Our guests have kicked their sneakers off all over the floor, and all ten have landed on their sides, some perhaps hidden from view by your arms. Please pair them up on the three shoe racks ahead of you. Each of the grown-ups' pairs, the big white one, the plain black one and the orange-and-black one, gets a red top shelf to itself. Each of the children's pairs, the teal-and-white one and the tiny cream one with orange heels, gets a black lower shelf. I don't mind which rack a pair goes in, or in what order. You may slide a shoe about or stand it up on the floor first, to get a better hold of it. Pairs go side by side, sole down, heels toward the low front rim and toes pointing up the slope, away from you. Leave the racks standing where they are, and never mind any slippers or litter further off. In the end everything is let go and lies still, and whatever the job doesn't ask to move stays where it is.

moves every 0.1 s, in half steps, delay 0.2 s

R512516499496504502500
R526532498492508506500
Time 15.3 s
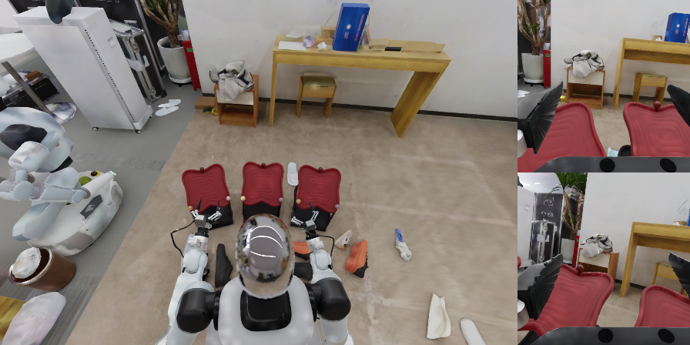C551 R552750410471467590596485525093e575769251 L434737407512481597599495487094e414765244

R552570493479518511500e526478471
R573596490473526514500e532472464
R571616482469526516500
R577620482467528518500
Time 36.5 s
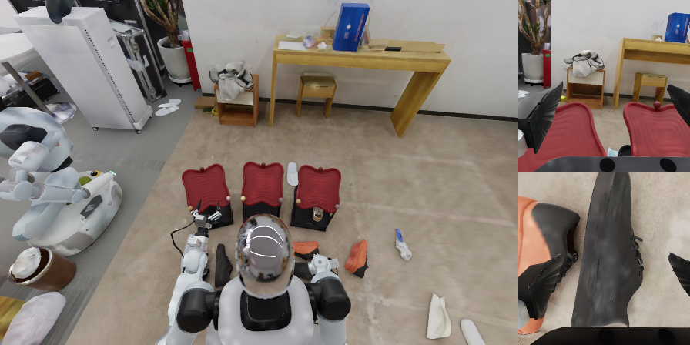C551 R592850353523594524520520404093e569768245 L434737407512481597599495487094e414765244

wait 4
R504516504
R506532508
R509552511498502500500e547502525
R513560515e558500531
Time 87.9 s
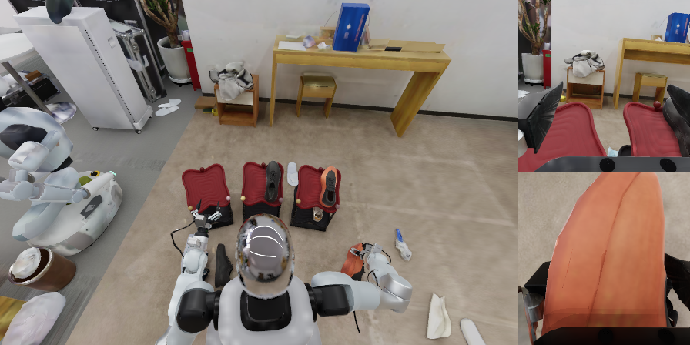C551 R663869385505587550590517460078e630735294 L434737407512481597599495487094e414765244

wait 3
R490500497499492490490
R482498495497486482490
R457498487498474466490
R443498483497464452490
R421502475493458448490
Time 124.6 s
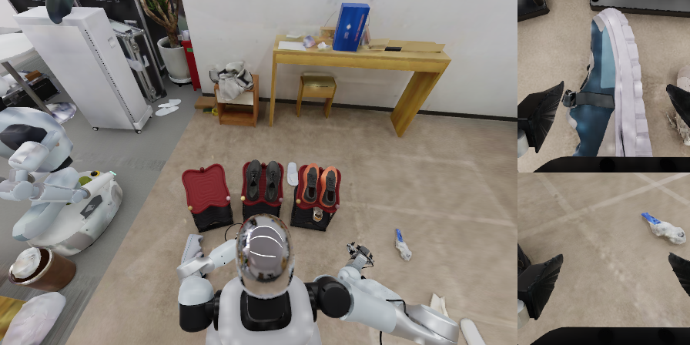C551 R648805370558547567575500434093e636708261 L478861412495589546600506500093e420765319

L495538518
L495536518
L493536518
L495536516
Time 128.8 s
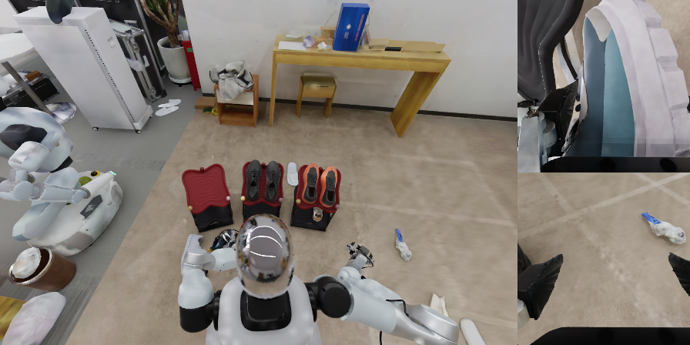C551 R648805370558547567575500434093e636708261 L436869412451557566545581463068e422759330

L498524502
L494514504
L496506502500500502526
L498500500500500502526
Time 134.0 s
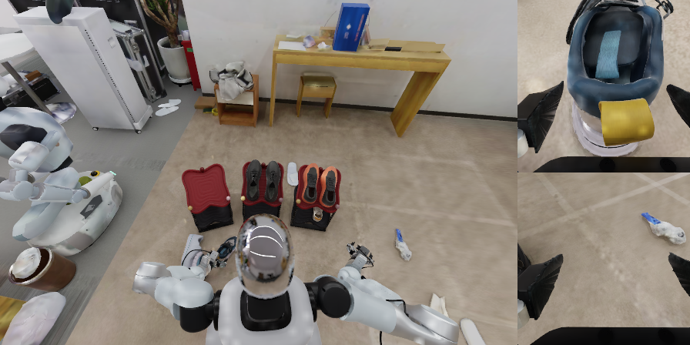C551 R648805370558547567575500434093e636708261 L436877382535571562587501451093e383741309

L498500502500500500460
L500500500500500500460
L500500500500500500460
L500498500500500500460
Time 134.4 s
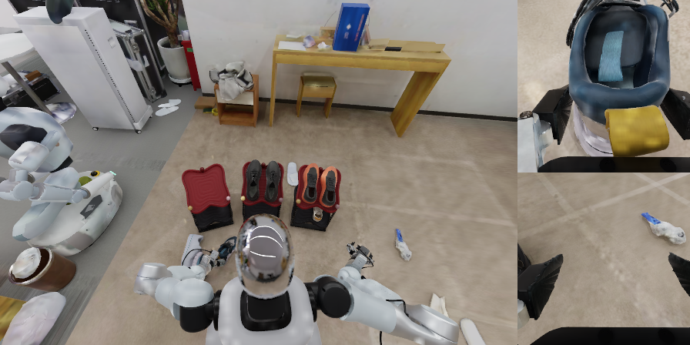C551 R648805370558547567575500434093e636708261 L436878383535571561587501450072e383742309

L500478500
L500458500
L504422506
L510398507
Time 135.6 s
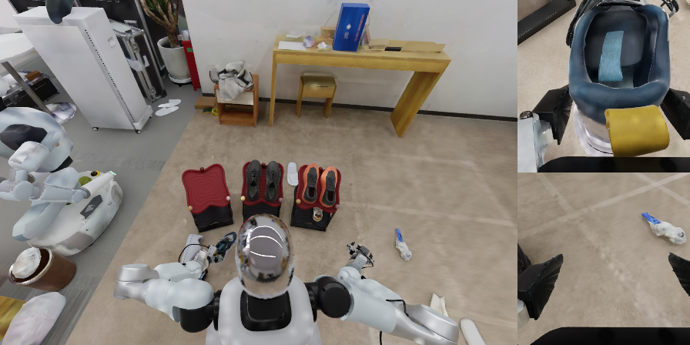C551 R648805370558547567575500434093e636708261 L436857382535571561587501450072e373728303

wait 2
L495492522506494500490
L488488539510486501490
L474476573522472499490
L460468596530462498490
L449464593532452496490
L439462585534446496490
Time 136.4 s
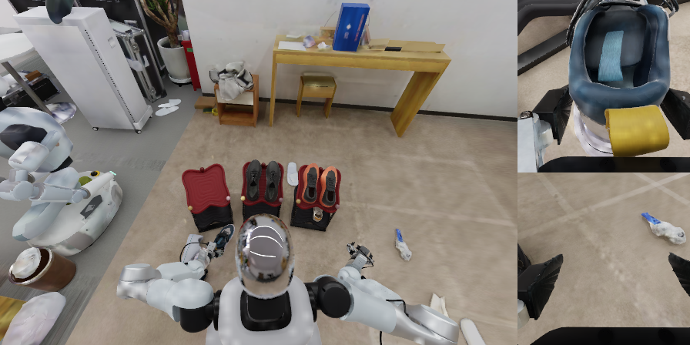C551 R648805370558547567575500434093e636708261 L432853394525563574593505464072e375731304

L434466560532446496490e535562488
L433468542528446494490e537564480
L433476544522456493490
L445482555516466495490
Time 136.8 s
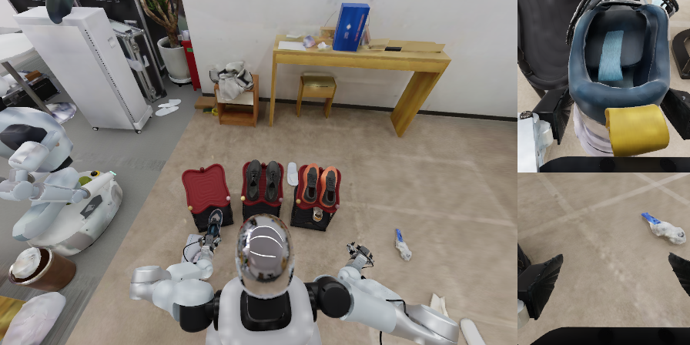C551 R648805370558547567575500434093e636708261 L419844410495542591600506503072e381741305

L452490569510480499490
L465496580504490500490e531530510
L465496586502494502490e533530510
L465496582504494500490
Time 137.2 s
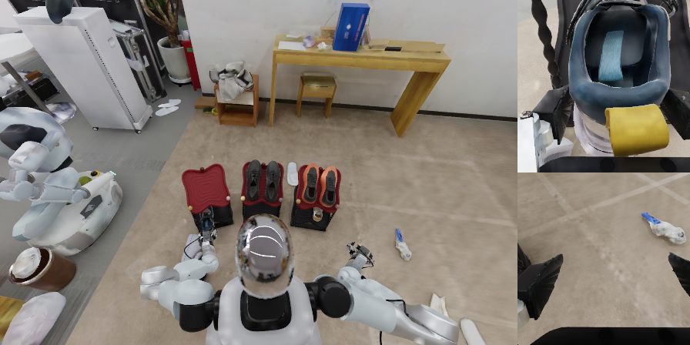C551 R648805370558547567575500434093e636708261 L410842421478534591597502523072e388749306

L468502574
L472502572502496500490
L475504557e537520522
L479506543e533520514
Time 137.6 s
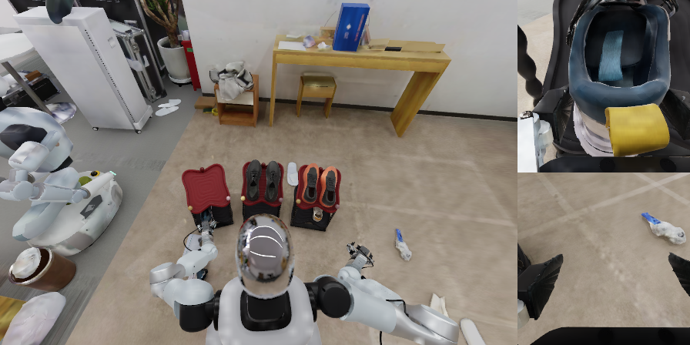C551 R648805370558547567575500434093e636708261 L405843437476533591597501525072e395754310

L480512529
L487514521
L491510518
L491504514
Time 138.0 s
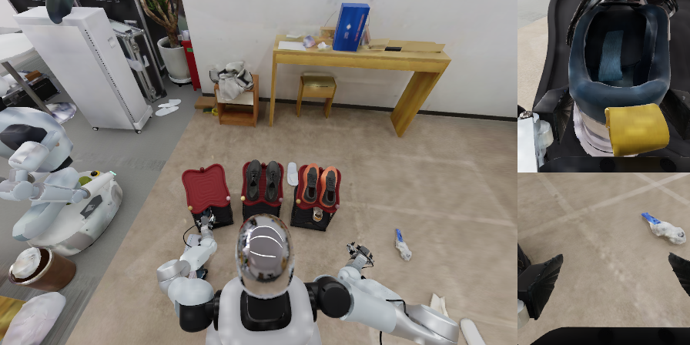C551 R648805370558547567575500434093e636708261 L402844445475533591597501526072e401757314

L494502508500498502514
L496498504500498500513
L500498504500500500512
L498500500500500500505e504506494
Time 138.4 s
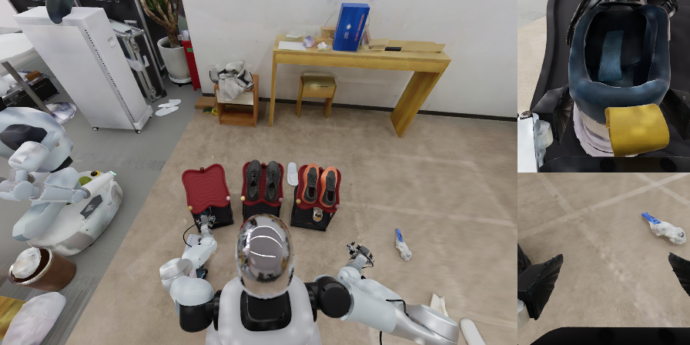C551 R648805370558547567575500434093e636708261 L401846447475532591596501526076e403758315

Le504506494
L498504498
hold
hold
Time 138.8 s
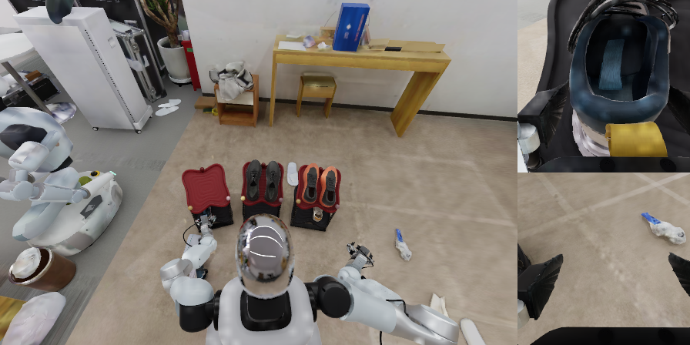C551 R648805370558547567575500434093e636708261 L401845447475532591596501527084e403758315

hold
hold
hold
hold
L503498488
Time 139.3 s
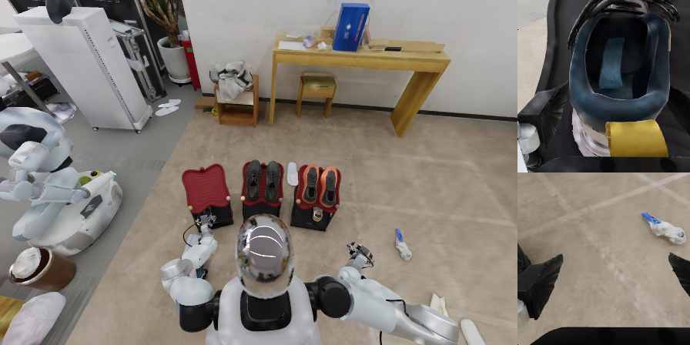C551 R648805370558547567575500434093e636708261 L401845447475532591596501527084e403758315

L507494476
L513488453
L522482437
L531482422
L535480414e460492432
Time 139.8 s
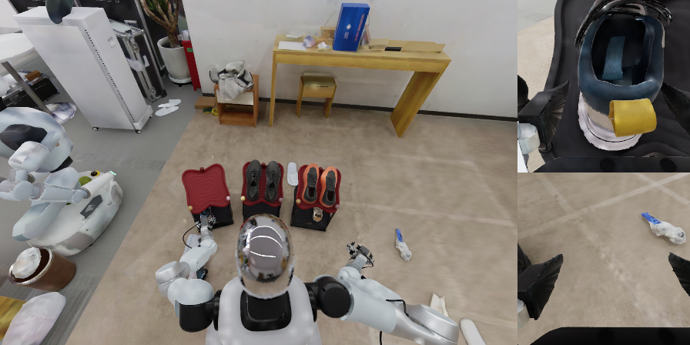C551 R648805370558547567575500434093e636708261 L402843441474532591596502527084e399757310

L546482398498512500500e453484419
L551482387496518500500
L573490386490536501500
L600500392486552503500
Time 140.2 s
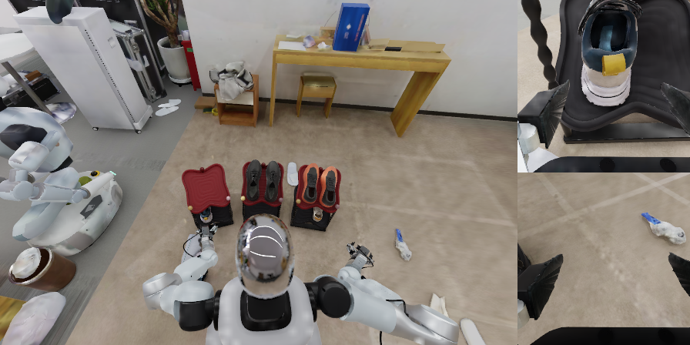C551 R648805370558547567575500434093e636708261 L408839422478533592597503522084e389753298

L616510403482566505500e448442457
L627516413478576507500e459446476
L625514421477576511500
L622512427479576513500
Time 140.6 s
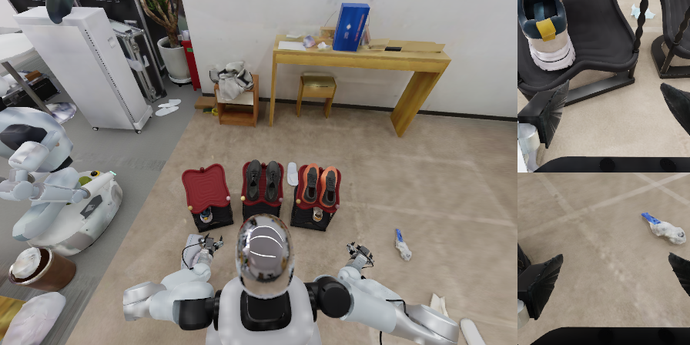C551 R648805370558547567575500434093e636708261 L430841402515543589598506481084e378743288

L628512427479574513500
L622512429477572515500
L626510429477570517509
L626508435479568517509e523520553
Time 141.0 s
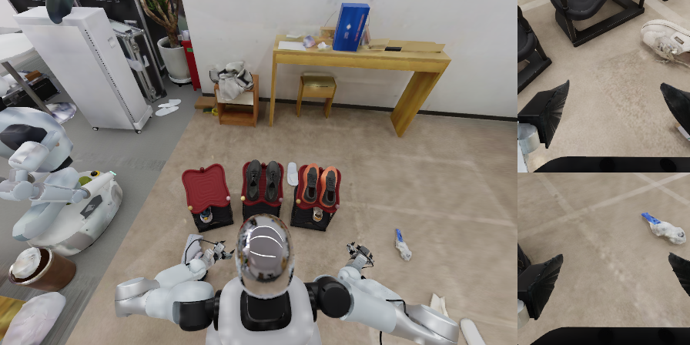C551 R648805370558547567575500434093e636708261 L456845385552560560572507431084e375736292

L632508431479568519507e538534566
L630508433481564523500
L626506439483560523500
L622508435483556523500
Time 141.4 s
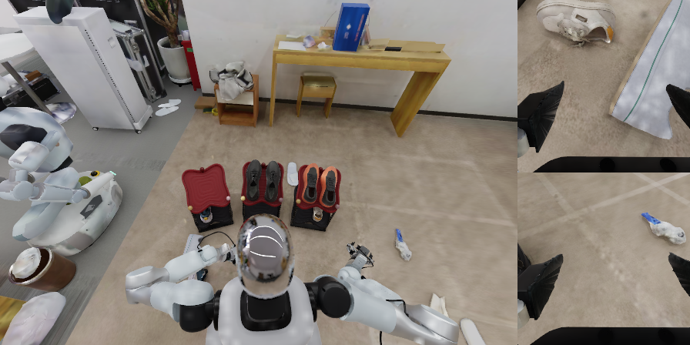C551 R648805370558547567575500434093e636708261 L481850369561577518529499404092e380739304

L585510455487540519500
L558506471493528512500
L517508489498512508500
L504502496
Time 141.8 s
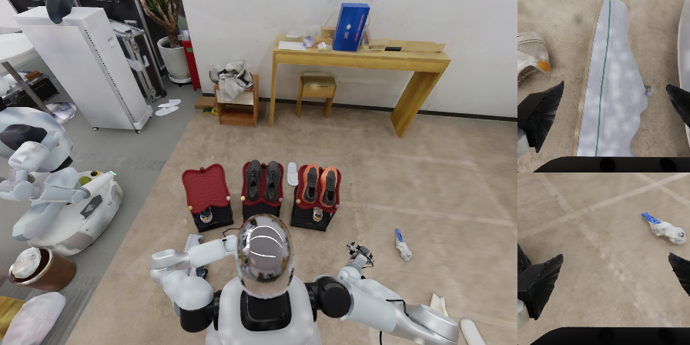C551 R648805370558547567575500434093e636708261 L502851357551585489496490401092e394745322

L496502500
hold
hold
L504516498500496500500
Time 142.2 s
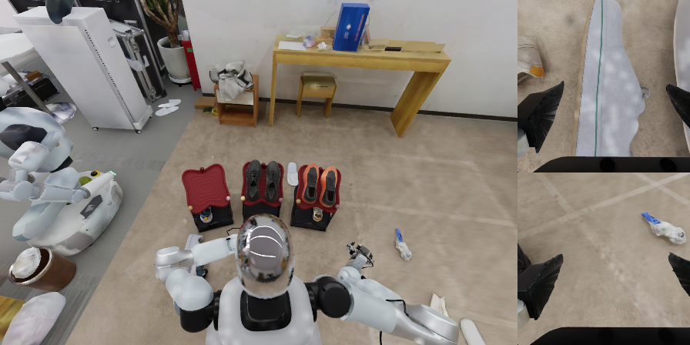C551 R648805370558547567575500434093e636708261 L504852356549586487493489401092e397746325

L510530497500492500500
L519546487498490500500
L525554485498490500500
L523548489498494500500
L521540491
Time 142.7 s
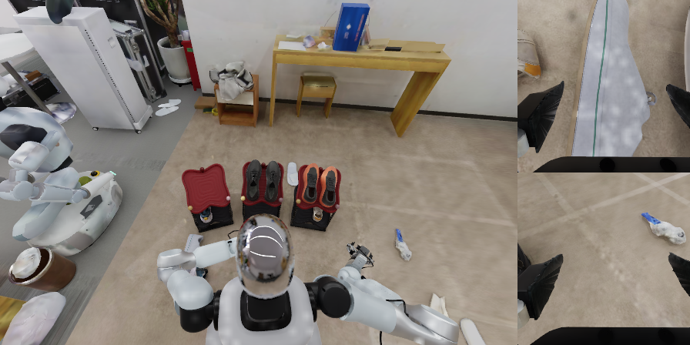C551 R648805370558547567575500434093e636708261 L506858356549587490498489401092e399749324

L518536497
L518536493
L518536493
L518536495
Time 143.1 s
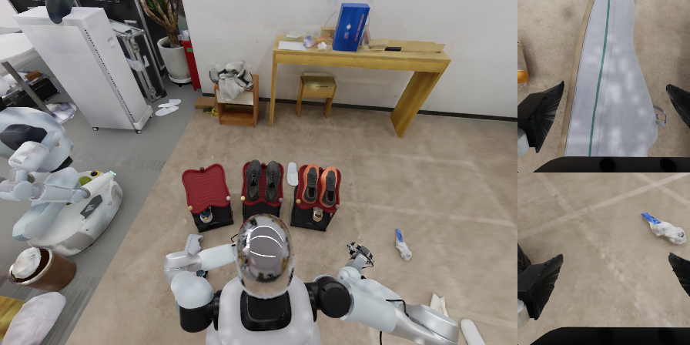C551 R648805370558547567575500434093e636708261 L510866354549586490500489401092e405754323

L518536495
L516536495
L516536493
L516536493
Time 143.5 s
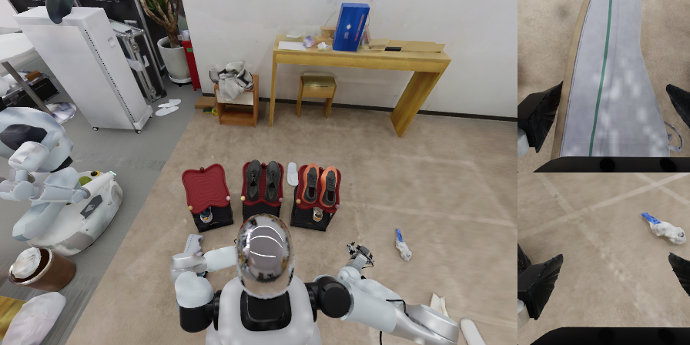C551 R648805370558547567575500434093e636708261 L514873354549586490500489401092e410757324

L514530495
L510522497
L504512498500498500460
L502504496500498500460
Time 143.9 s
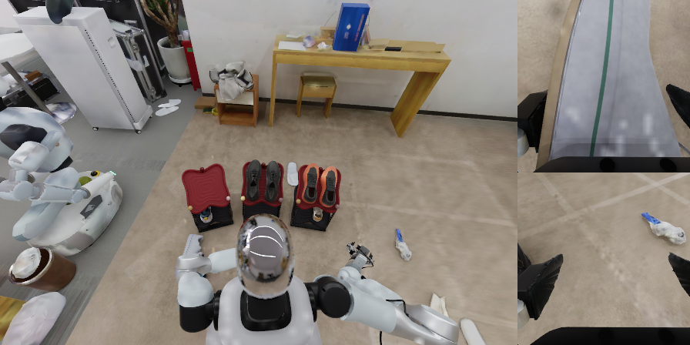C551 R648805370558547567575500434093e636708261 L517879353549586490500488401092e415760324

L502502492498500500460
L501502490498502500460e500496506
L501478490498502500460
L501454490498500500460
